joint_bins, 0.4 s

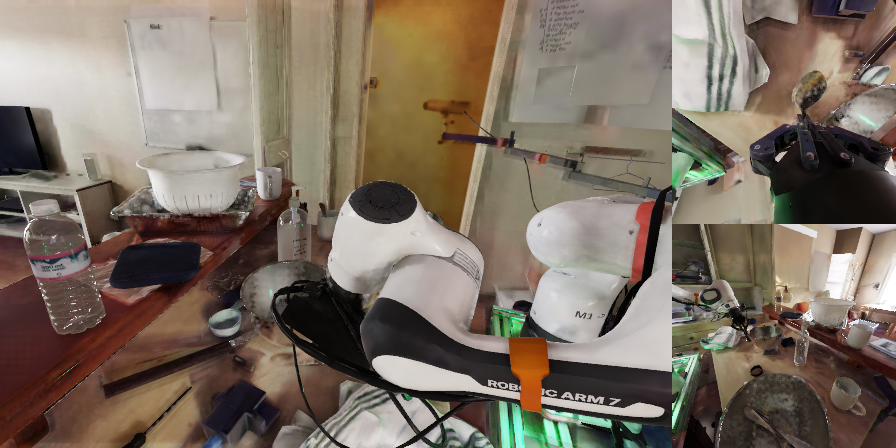R joints -45 -78 90 -146 61 120 92, 387 186 102, 28 -39 -88, 95 -3 31, 8. Camera 214 636 505, 35 -86 -38, -92 -39 4

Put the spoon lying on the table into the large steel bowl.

141 131 105 100 119 128 99 1
